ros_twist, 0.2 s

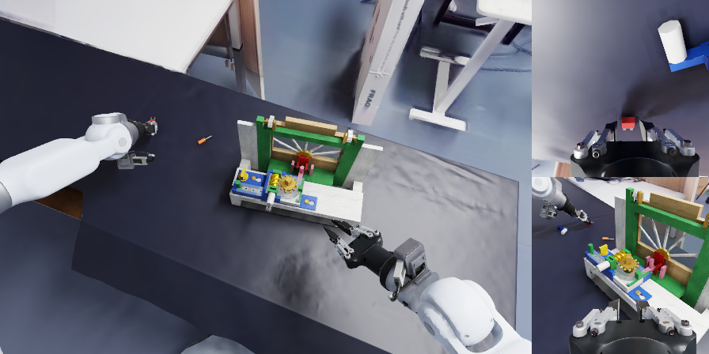R 460 -111 186, 48 66 -57, 81 -58 1, 24. L 676 502 16, 64 22 -74, -32 95 0, 33. Camera 198 -45 898, 42 14 -90, 31 -95 0

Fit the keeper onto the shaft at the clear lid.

right_twist: {linear: {x: 0.000, y: 0.000, z: 0.000}, angular: {x: 0.00, y: 0.00, z: 0.00}}
right_gripper: {position: 0.024}
left_twist: {linear: {x: 0.010, y: 0.003, z: -0.011}, angular: {x: 0.00, y: 0.00, z: 0.00}}
left_gripper: {position: 0.032}
